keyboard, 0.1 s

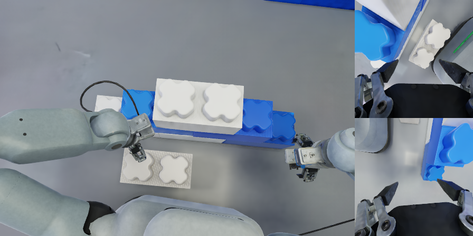R 391 907 57, 0 100 0, -7 -1 100, 101. L -136 952 114, 10 100 1, 43 -4 -90, 101. Camera 1336, 0 98 21, 100 0 0

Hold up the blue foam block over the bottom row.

L> d8 r18 w9 e8
